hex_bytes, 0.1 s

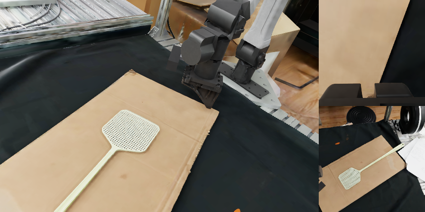R 243 422 575, 2 100 0, 19 0 98, 0. Camera 445, 15 62 77, 97 -23 0

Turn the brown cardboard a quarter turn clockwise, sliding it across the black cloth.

800800800800800800FFF
